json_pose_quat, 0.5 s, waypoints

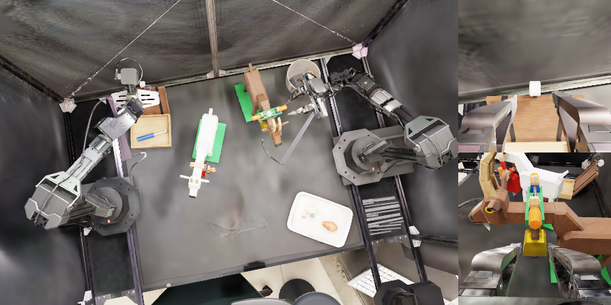R 192 -206 208, -13 86 -49, 99 15 -1, 33. L 367 274 174, 64 -9 -76, -15 -99 -1, 41. Camera -89 61 1346, 15 -4 -99, -19 -98 1
{"right": {"position": [0.192, -0.206, 0.208], "rotation": [0.387, -0.566, -0.651, -0.327], "gripper": 0.033}, "left": {"position": [0.367, 0.274, 0.174], "rotation": [0.021, 0.936, -0.072, 0.344], "gripper": 0.041}}

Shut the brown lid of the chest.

{"right": {"gripper": 0.034}, "left": {"position": [0.393, 0.271, 0.144], "rotation": [0.023, 0.937, -0.068, 0.343], "gripper": 0.042}}
